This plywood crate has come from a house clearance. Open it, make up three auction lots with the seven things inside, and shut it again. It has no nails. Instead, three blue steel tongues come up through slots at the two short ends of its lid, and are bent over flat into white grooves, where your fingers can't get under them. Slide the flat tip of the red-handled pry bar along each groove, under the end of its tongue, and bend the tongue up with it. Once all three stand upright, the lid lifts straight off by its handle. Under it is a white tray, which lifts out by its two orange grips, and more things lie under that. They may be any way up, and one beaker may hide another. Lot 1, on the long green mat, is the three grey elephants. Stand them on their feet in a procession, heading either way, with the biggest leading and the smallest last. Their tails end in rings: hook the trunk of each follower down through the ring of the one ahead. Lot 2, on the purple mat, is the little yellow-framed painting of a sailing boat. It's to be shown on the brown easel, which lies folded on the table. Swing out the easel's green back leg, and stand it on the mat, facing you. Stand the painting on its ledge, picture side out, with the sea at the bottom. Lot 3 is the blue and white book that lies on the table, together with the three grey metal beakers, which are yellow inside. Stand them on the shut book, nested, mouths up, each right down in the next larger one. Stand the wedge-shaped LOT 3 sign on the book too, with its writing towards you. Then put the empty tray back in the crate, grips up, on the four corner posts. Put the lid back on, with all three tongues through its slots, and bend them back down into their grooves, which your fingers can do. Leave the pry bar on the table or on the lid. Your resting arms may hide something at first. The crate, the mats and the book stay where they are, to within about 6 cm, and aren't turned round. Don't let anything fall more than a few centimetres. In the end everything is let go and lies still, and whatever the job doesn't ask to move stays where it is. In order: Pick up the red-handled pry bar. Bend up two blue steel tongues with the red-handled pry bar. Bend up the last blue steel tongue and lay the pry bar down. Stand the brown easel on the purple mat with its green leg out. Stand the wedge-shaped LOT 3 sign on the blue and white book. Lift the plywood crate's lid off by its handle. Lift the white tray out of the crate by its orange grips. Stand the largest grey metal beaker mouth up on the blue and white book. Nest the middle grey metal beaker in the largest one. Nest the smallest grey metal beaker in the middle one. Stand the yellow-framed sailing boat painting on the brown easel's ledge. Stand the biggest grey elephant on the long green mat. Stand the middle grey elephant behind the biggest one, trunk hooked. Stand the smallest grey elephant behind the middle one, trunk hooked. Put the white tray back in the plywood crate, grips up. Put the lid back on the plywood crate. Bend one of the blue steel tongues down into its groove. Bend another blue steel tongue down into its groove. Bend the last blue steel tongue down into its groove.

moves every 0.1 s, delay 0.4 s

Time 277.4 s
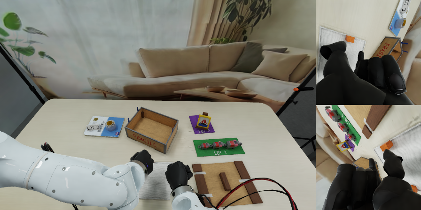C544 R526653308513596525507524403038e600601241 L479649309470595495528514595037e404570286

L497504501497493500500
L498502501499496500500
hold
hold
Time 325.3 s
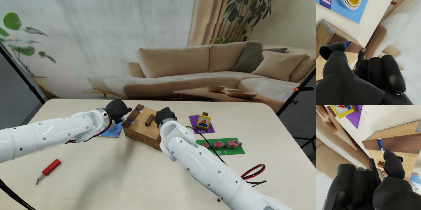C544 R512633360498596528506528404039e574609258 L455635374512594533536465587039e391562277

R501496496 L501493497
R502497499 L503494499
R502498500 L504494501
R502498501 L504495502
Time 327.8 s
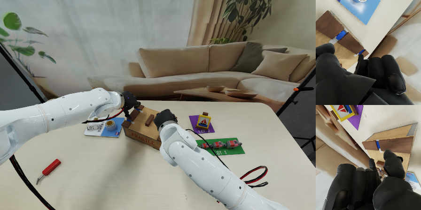C544 R512632356498596529506529404039e576610256 L466637384504600497524502597063e409560292

L501508503498499500500
L500509502
L500508502498498500500
L500507502
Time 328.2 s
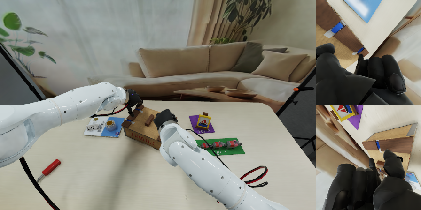C544 R512632356498596529506529404039e576610256 L467638388503600492521507598063e415561295

L500504501
L499502500
hold
hold
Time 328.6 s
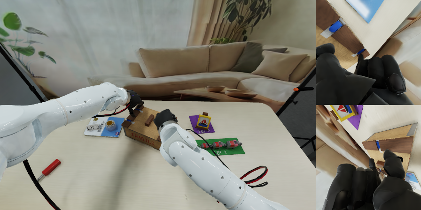C544 R512632356498596529506529404039e576610256 L468640388503599490519510598063e418562296

L499504499499500500500
L499507499
L500506499
L500505499
L499505499
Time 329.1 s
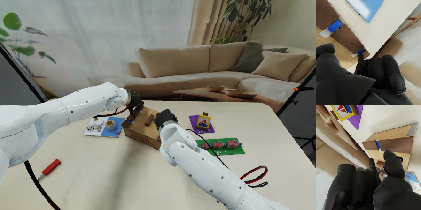C544 R512632356498596529506529404039e576610256 L468641388503599489519510598063e419563296

L499506500
L499506500
L498505499
L498504499
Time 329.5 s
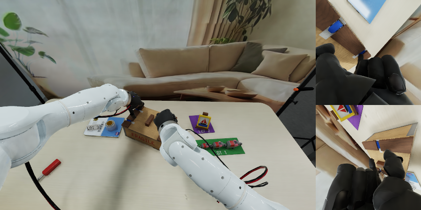C544 R512632356498596529506529404039e576610256 L468643388503599489519511598063e419563296

L498503499
L498503499
L498503499
L498503499
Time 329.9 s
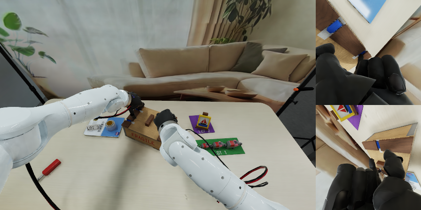C544 R512632356498596529506529404039e576610256 L468643388503599489519510598063e419564296

L498503499
L499503499
L499503499
L498503499
L498503498
L498503498
L499503499
L496492494
L494482490
L491484480
L491491472
L493497472
L495496475
L494495477
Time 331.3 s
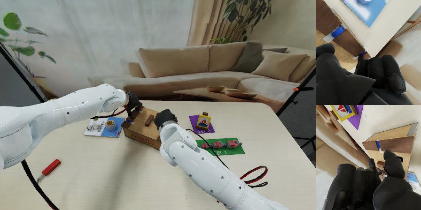C544 R512632356498596529506529404039e576610256 L465640384502599489518511598064e413562294

L493496480
L496497483
L499497489
L500501494e497495499
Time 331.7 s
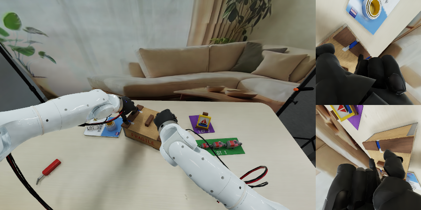C544 R512632356498596529506529404039e576610256 L460640375503599488518511598064e404560289

L501504497e500497501
L500505498
L501503499
L501503499
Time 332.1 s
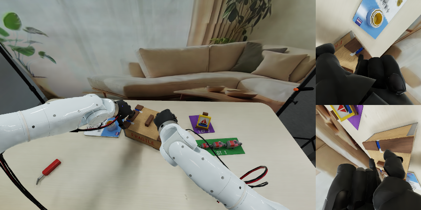C544 R512632356498596529506529404039e576610256 L458640368503599488519511598064e398559285

L501504501
L501504501
L501505501
L500503500
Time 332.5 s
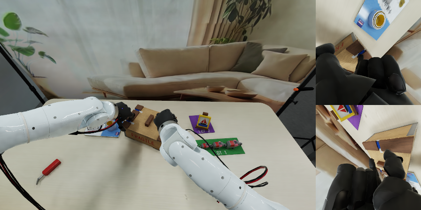C544 R512632356498596529506529404039e576610256 L457642367503599488519511598064e398559285

L500503499
L500503499
L500502498
L500502498
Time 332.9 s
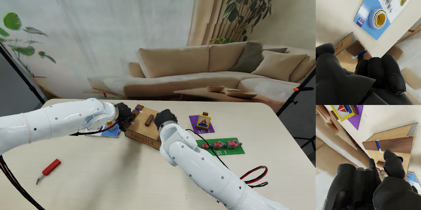C544 R512632356498596529506529404039e577610255 L458643368503599489519510598064e398559285

L500503498
L500503498
L500502498
L500502498
L500502498
L500503498
L500503498
L500502498
R506498487 L499490497
R512496473 L498478496
R511497476 L501477499
R509497479 L498480490
R511497477 L490482476
R512498475 L487482474
R512497475 L490483473
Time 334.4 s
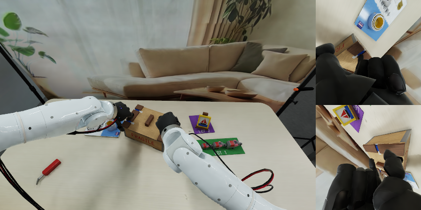C544 R516631349498596529506529404039e581610251 L456638367502599488518511598064e395557283

R512496474 L490484472
R511497476 L490486474
R507499485 L496490483
R506499488 L497491487
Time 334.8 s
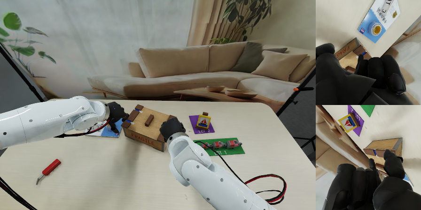C544 R520629340498596529506529405039e587609245 L451633356502599488518511598064e388553275

R506498488 L495491487
R505499488 L494492488
R505499490 L497493490
R504500492 L498493492
